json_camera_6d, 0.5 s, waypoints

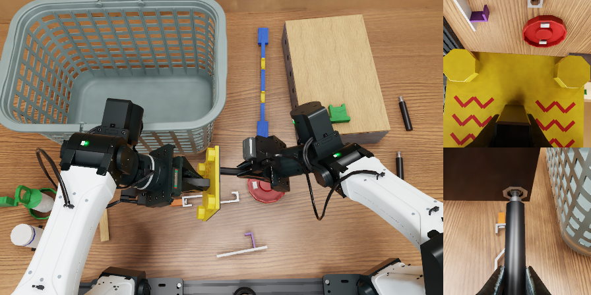R 44 50 780, -85 20 49, -1 -93 36, 14. L -47 69 705, 72 25 65, -3 -92 39, 17. Camera 895, -4 -34 -94
{"right": {"position": [0.044, 0.050, 0.780], "rotation": [-0.534, -0.296, -0.792, -0.015, -0.933, 0.359], "gripper": 0.014}, "left": {"position": [-0.047, 0.069, 0.705], "rotation": [-0.691, 0.299, 0.658, -0.029, -0.921, 0.388], "gripper": 0.017}}

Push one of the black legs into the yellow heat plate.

{"right": {"position": [0.028, 0.047, 0.775], "rotation": [-0.528, -0.299, -0.795, -0.016, -0.932, 0.362], "gripper": 0.000}, "left": {"position": [-0.046, 0.070, 0.705], "rotation": [-0.683, 0.307, 0.663, -0.029, -0.918, 0.395], "gripper": 0.000}}
